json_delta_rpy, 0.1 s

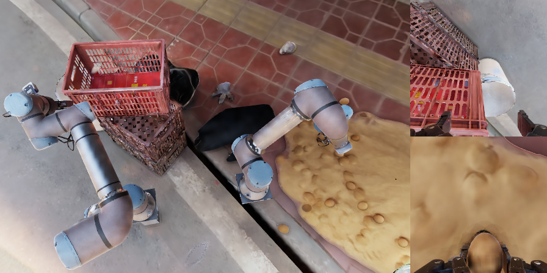R 251 -820 99, 0 0 -100, 97 24 0, 45. L 376 524 641, 52 1 -86, 1 100 1, 88. Camera -346 24 1650, 42 -8 -90, -18 -98 0

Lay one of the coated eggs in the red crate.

{"right": {"grip": 0.06}}
